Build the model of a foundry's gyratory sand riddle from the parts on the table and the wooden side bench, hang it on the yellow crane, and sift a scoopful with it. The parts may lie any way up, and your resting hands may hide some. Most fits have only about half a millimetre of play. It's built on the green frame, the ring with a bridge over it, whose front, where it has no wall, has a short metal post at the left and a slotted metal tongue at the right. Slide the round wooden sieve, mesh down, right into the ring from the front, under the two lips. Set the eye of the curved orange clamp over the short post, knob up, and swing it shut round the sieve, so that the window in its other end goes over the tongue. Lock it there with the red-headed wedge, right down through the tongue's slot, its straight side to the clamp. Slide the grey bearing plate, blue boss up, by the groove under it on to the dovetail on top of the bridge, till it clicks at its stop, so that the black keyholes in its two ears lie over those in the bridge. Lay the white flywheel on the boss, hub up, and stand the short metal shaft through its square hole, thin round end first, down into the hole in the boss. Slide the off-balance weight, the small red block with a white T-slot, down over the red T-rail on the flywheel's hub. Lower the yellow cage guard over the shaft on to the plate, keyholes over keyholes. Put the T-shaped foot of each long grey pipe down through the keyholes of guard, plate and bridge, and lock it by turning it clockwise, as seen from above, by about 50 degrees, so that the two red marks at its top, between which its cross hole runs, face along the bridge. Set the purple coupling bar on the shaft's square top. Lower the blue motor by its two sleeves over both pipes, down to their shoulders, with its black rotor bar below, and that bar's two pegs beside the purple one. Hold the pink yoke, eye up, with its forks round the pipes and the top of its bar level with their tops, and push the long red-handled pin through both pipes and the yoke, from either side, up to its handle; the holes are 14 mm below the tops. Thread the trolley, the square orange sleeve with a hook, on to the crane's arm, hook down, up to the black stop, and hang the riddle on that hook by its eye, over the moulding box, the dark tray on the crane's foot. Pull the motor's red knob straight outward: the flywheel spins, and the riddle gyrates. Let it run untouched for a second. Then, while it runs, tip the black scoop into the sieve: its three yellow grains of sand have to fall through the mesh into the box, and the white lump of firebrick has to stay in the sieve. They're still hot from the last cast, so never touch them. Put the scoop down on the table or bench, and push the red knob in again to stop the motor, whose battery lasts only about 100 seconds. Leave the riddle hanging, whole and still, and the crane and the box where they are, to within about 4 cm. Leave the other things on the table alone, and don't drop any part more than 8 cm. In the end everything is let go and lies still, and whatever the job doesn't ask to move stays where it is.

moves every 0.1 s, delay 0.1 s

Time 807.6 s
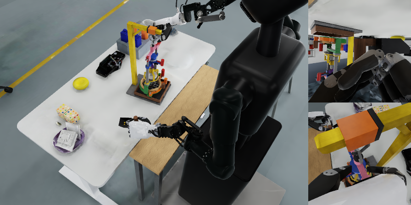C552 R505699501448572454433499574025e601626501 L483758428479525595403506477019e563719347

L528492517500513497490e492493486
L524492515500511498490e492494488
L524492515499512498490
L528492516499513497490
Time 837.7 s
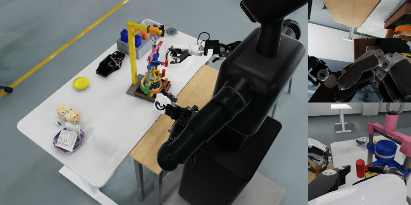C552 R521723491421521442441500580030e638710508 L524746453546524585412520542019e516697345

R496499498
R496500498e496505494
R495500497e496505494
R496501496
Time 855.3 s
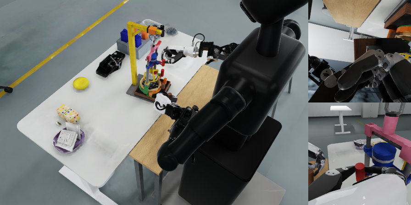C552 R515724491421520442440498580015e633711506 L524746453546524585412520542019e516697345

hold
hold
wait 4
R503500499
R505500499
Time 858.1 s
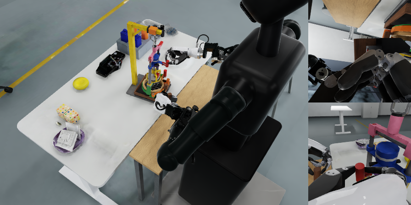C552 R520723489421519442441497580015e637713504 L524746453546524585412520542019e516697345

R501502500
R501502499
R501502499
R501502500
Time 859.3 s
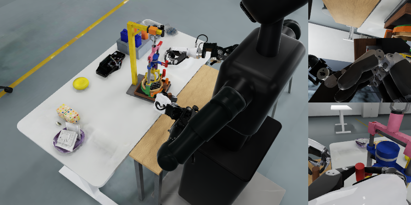C552 R519724489421520442440498580015e636713505 L524746453546524585412520542019e516697345

R495497503
R495497503
R496497503
R497497502
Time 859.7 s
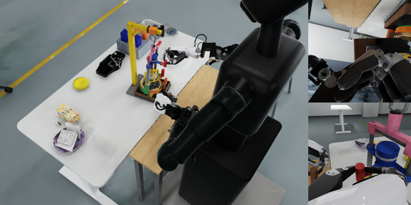C552 R517724490421520442440498580015e635713505 L524746453546524585412520542019e516697345

R498497501
R498497501
R498497502
R499497502
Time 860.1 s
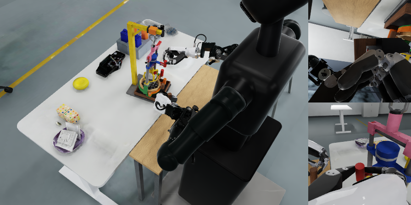C552 R517724490421520442440498580015e635713505 L524746453546524585412520542019e516697345

R499497501
R499498500
R499498500
R499498500
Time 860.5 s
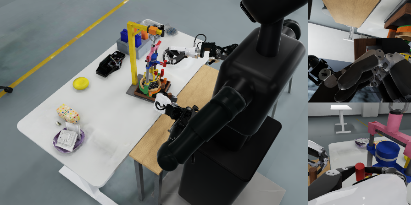C552 R517724490421520442440498580015e635713505 L524746453546524585412520542019e516697345

R500498500
hold
hold
hold
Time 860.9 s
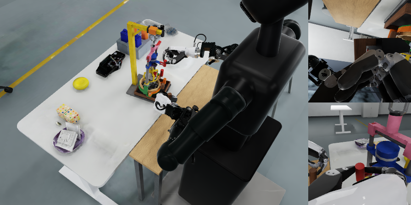C552 R517724490421520442440498580015e635713505 L524746453546524585412520542019e516697345

hold
hold
hold
hold
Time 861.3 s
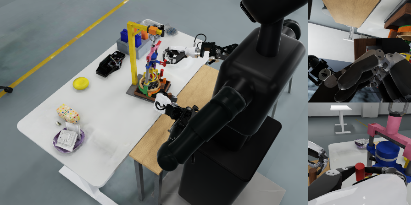C552 R517724490421520442440498580015e635713505 L524746453546524585412520542019e516697345

hold
hold
hold
hold
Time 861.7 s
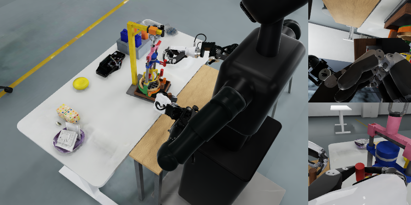C552 R517723490421520442440498580015e635713505 L524746453546524585412520542019e516697345

hold
hold
hold
hold
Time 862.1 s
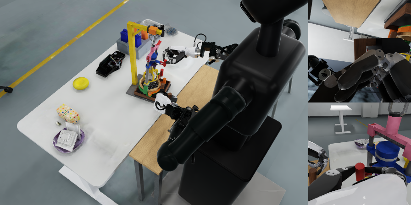C552 R517723490421520442440498580015e635713505 L524746453546524585412520542019e516697345

hold
hold
hold
hold
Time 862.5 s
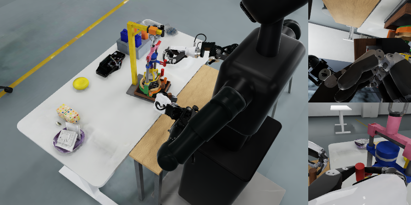C552 R517723490421520442440498580015e635713505 L524746453546524585412520542019e516697345

hold
hold
hold
hold
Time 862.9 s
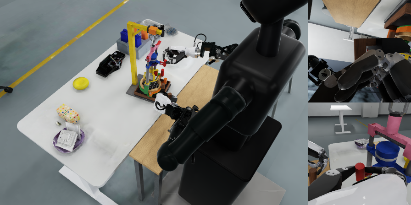C552 R517724490421520442440498580015e635713505 L524746453546524585412520542019e516697345

hold
hold
hold
hold
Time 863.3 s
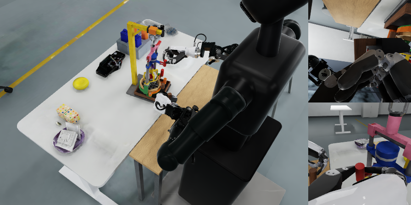C552 R517724490421520442440498580015e635713505 L524746453546524585412520542019e516697345

hold
hold
hold
hold
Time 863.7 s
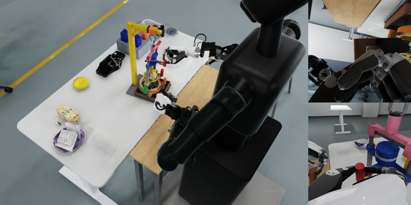C552 R517724490421520442440498580015e635713505 L524746453546524585412520542019e516697345

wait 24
R498498501
R497496501
R497493502
R496492502
R496493501
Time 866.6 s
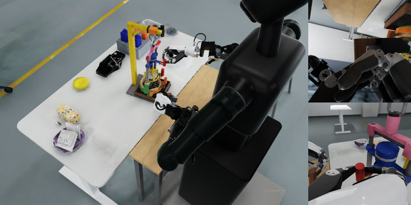C552 R516723491421520442441499580015e634712505 L524746453546524585412520542019e516697345

R495495501
R495496502
R495497503
R496498502
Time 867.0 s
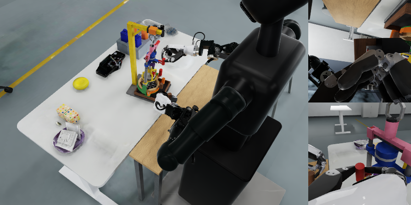C552 R515722491421520442440498580015e633712505 L524746453546524585412520542019e516697345

R497498501
hold
hold
hold
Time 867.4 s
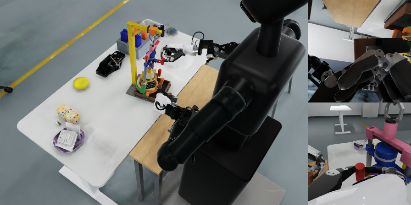C552 R514721491421520442440498580015e632712505 L524746453546524585412520542019e516697345

hold
hold
hold
hold
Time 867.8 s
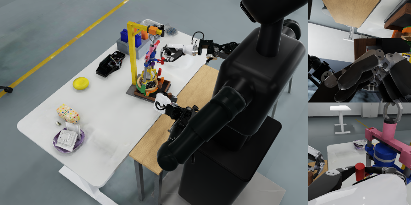C552 R514721492421520442440498580015e632712505 L524746453546524585412520542019e516697345

hold
hold
R501502500
R502503499
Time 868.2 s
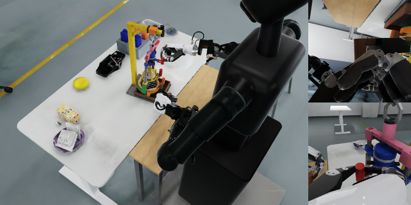C552 R514721492421520442440498580015e632712505 L524746453546524585412520542019e516697345

R503504499
R504504499
R504505498
R504505498
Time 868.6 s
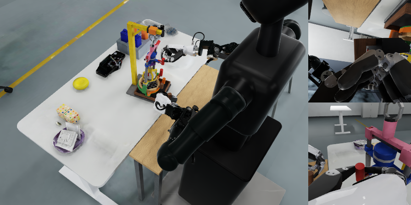C552 R514722491421520442440498580015e632712505 L524746453546524585412520542019e516697345

R504506498
R504507499
R504507499500500499523
R503506499500500498523
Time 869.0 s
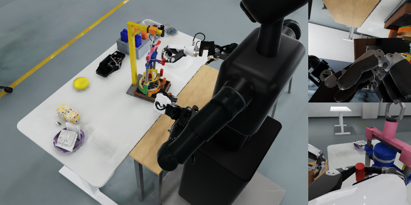C552 R515722491421519442440497580015e633712505 L524746453546524585412520542019e516697345

R502506500499500498516
R501502500500500500505
hold
R501502500
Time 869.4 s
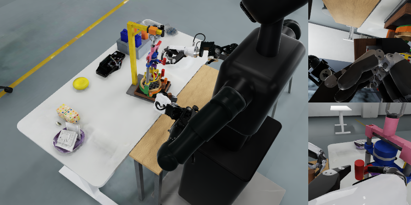C552 R515723491421519442440498580029e634713505 L524746453546524585412520542019e516697345

hold
hold
hold
hold
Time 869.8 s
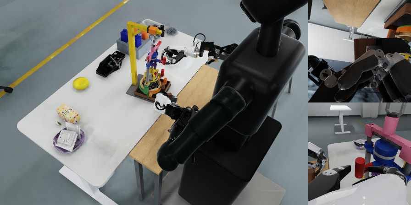C552 R516723491421520442440498580029e634712505 L524746453546524585412520542019e516697345

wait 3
R505498504
R509497507
R510497508
R509498506
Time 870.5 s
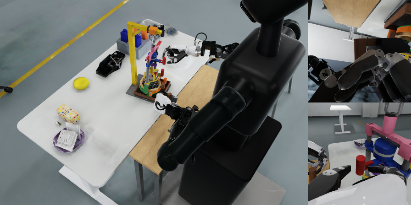C552 R518723492421520442441498580029e636712506 L524746453546524585412520542019e516697345

R508497506
R508497506
R507497505
R507498505
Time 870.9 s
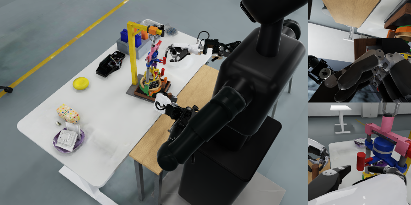C552 R521722495421520442441498580029e640711507 L524746453546524585412520542019e516697345

R506498504
R505498504
R504498503
R503498503
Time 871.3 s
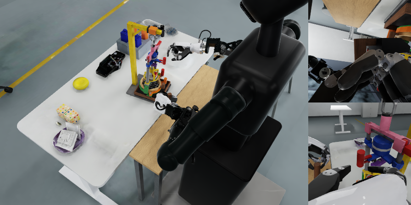C552 R523722496421520442441498580029e642710508 L524746453546524585412520542019e516697345

R503498502
R504497502
R504498503
R504498503
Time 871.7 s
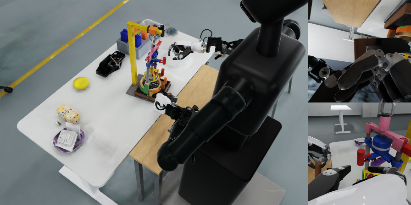C552 R525721497421520442441498580029e643709508 L524746453546524585412520542019e516697345

R503498503
R503498502
R503498502
R504498502e503494505
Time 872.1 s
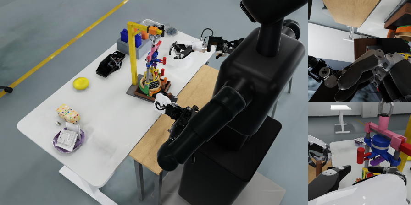C552 R526721498421520442441498580029e645708509 L524746453546524585412520542019e516697345

R504498503e503494506
R503496504
R501496502
R500497501
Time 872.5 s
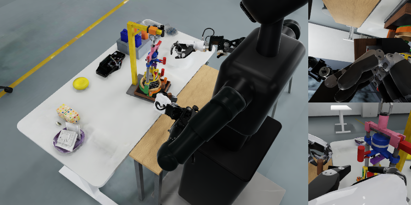C552 R528721499421520442441498580029e646707510 L524746453546524585412520542019e516697345

R499498500
R499498500
R499498500
R499498500
R499498500
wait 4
R505484514504497495491
